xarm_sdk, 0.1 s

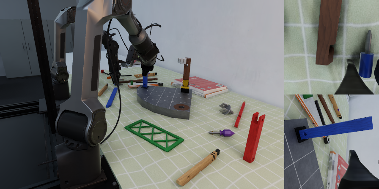R 373 81 177, 49 80 -34, 40 15 91, 30. L 302 356 20, 7 -1 -100, -4 -100 0, 28. Camera -46 -676 337, 42 84 -34, 89 -45 0
right.set_servo_cartesian([373.4, 81.3, 177.2, 110.8, -14.1, 143.1])
right.set_gripper_position(258)
left.set_servo_cartesian([302.0, 355.6, 20.2, 179.8, -4.2, -2.5])
left.set_gripper_position(242)

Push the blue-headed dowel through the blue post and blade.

right.set_servo_cartesian([373.4, 81.3, 177.0, 110.8, -14.1, 143.2])
right.set_gripper_position(253)
left.set_servo_cartesian([301.7, 353.2, 18.3, 179.2, -4.7, -2.3])
left.set_gripper_position(235)
